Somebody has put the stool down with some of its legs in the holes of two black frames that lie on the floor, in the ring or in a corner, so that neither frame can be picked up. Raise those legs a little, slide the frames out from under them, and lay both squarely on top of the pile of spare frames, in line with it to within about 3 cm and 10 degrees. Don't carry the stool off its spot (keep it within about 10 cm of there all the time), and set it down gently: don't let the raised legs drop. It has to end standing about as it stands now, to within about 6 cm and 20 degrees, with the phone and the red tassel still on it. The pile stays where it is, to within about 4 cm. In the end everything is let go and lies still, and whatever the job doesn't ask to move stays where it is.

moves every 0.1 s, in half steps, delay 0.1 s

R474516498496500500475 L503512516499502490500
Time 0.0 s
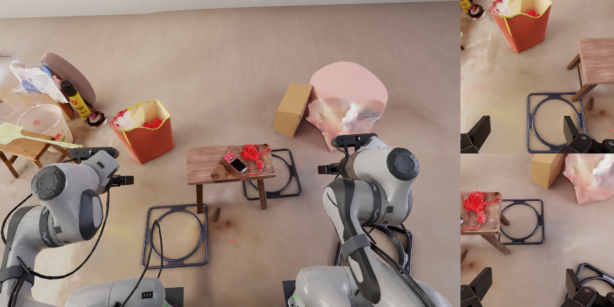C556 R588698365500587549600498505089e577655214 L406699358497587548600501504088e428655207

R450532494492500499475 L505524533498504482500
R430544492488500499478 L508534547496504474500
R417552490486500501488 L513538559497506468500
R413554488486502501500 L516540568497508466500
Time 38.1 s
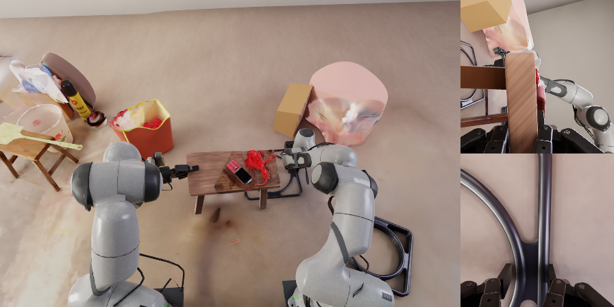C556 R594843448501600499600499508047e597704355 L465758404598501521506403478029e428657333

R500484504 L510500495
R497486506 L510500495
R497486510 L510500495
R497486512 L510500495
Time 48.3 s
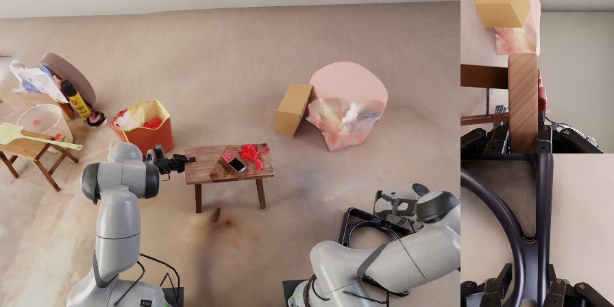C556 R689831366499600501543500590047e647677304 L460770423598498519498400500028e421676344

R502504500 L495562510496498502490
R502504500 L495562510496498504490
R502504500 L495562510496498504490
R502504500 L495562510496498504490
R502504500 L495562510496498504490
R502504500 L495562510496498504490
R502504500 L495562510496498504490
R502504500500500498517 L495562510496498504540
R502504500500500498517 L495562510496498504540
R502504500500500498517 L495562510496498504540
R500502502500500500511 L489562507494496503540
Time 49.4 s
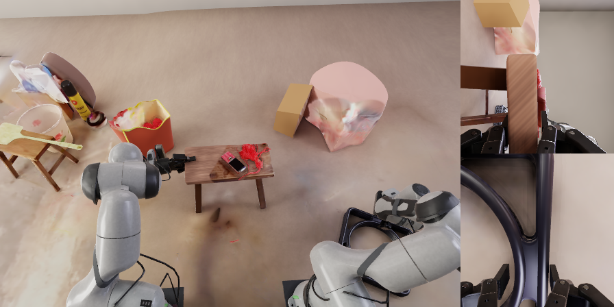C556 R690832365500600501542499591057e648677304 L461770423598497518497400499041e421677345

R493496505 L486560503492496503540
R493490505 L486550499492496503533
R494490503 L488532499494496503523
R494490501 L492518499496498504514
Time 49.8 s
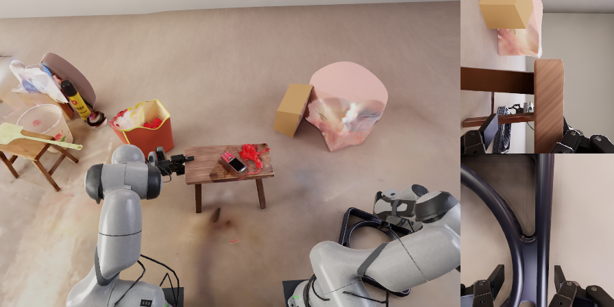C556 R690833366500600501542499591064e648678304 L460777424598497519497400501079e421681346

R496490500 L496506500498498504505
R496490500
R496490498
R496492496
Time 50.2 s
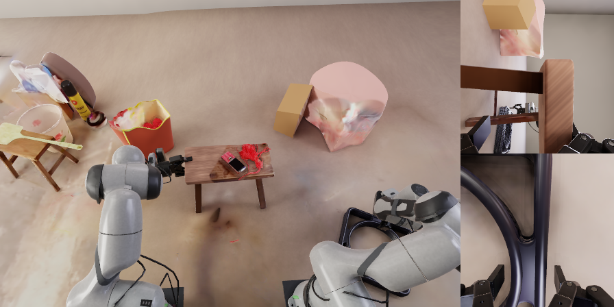C556 R690833366500600501542499591064e648678305 L459778424598498520498400501088e421683347

R495494493
R493498493
R493498493
R493498493
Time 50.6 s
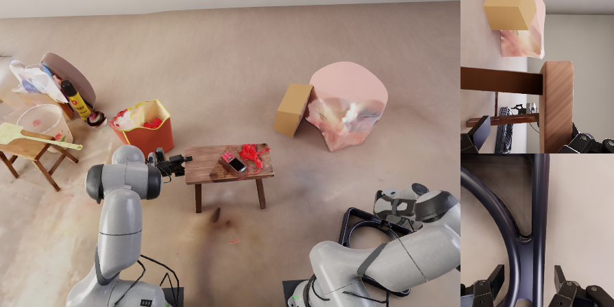C556 R690832367501600501542499591064e648678305 L459778424598499520498400501088e421682347

R495498493 L503488492
R497498494 L505478488
R498468496 L503470484
R498440498 L506462480
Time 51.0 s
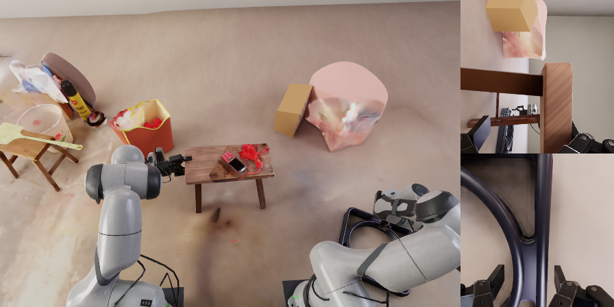C556 R690832366500600501542499591064e647677304 L459778425598500521499400502088e421681346

R500428498 L506462478
R501414494 L490468475
R499408488 L472476473
R495402484 L459480470500506498500
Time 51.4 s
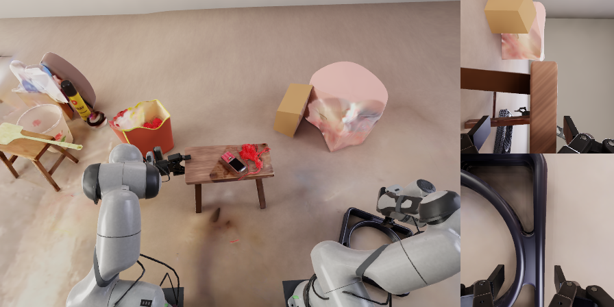C556 R690822366500600501544499590064e645670301 L457775424597500522500400502088e420678345

R495422484 L463482471500506496500
R496420478 L449478469501506494500
R496418476 L435474464501508492500
R498410474 L421472463501508492500
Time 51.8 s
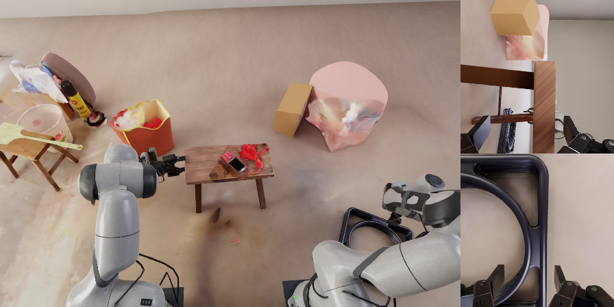C556 R690809364500600500544500590064e641661297 L450776423597503523502400503088e418678345

R500428478 L437472466503508492500
R502442482 L446458471503508492500
R501458488 L460448474503510492500
R501468494 L468440477505510492500
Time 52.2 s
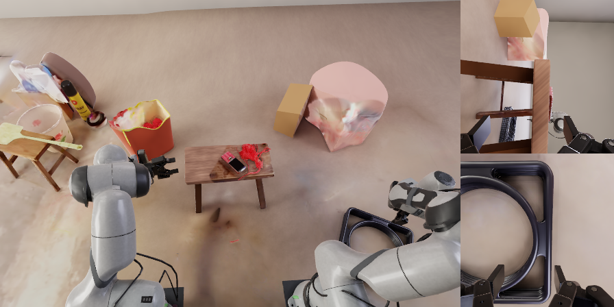C556 R690799360500600500544500590064e636654292 L439774420597502524502400504088e413677344

R502472498 L472440479503510492500
R504476498 L476444480503508492500
R506480501 L482454478503508494500
R506486503e490492505 L488458477501508494500
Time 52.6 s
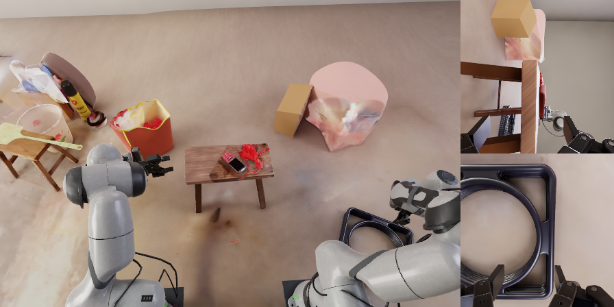C556 R689796359500600500544500590064e634651291 L434769419597502524502400502088e411675343

R508490505e491494507 L492460477501508492500
R507492507 L494460475501508492500
R509494507 L494460475501508492500
R511496507 L492460475501508492500
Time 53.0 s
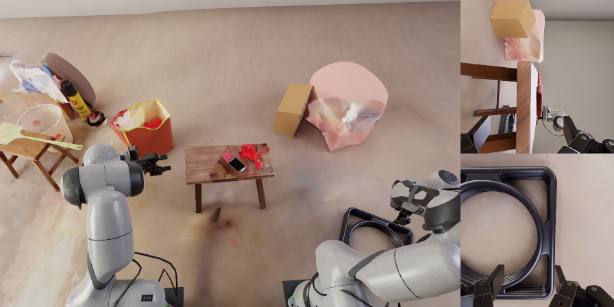C556 R689795359499600500544500590064e633650291 L432767419597503523502400502088e410673342

R512496505 L492460475501508492500
R509498507 L496464476501508492500
R509498507 L500468476501508492500
R507500509 L502472476501508492500
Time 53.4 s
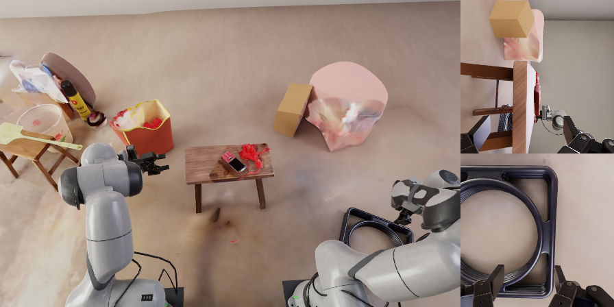C556 R689794359499600500542501591064e633650292 L430765419597503523502400502088e409672341

R507502507 L504474476501508492500
R507502507 L502480482501506494500
R506504505 L501486488
R504504504 L501492494
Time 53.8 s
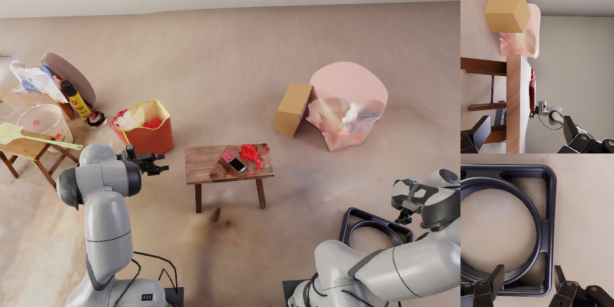C556 R690794359500600500542500591064e632650292 L431762417598500520499400502088e409672341

R502504504
R500506504
R500506504 L504502502
R500506502 L504502502
R500504502 L502502502
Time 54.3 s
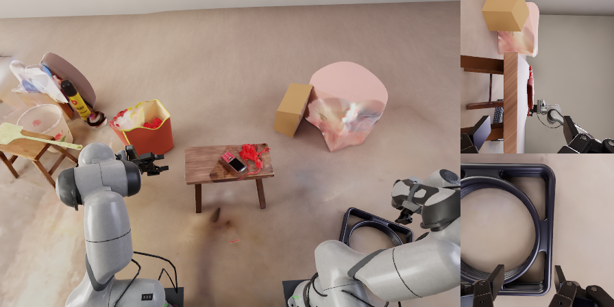C556 R690794359500600500542500591064e632650292 L431761416598499519499400502088e408671341

hold
hold
hold
hold
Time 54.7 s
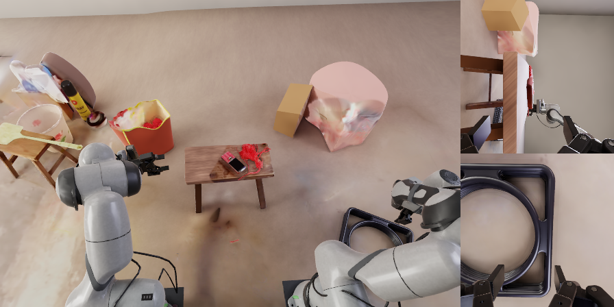C556 R690794360500600501542500591064e633650292 L431761416598499519499400502088e408671341

hold
hold
hold
hold
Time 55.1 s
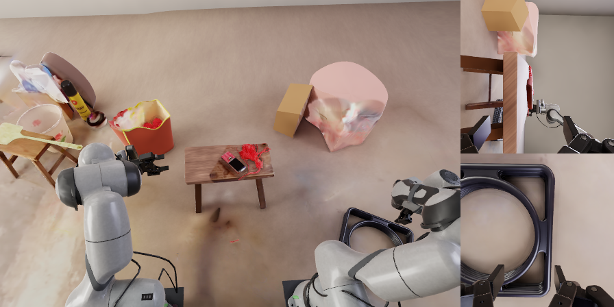C556 R690794360500600501542499591064e633650292 L431761416598499520498400502088e408671341

hold
hold
hold
hold
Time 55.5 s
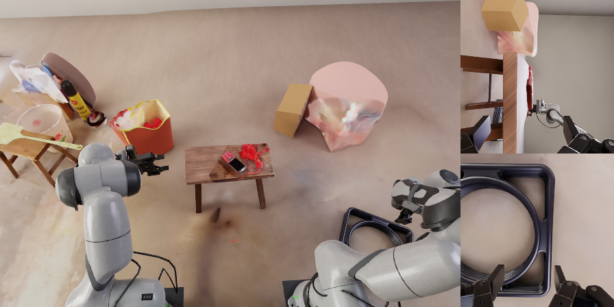C556 R690794360500600501542499591064e633650292 L431761416598499520498400502088e408671341

hold
hold
hold
hold
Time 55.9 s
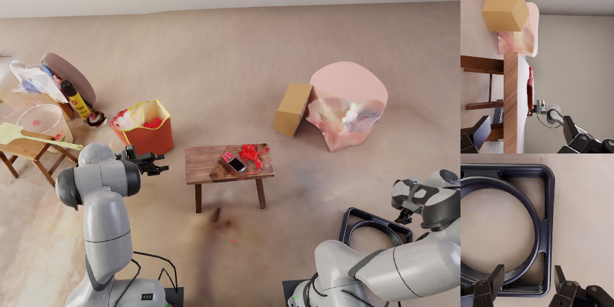C556 R690794360500600501542499591064e633650292 L431761416598499520499400502088e408671341

done
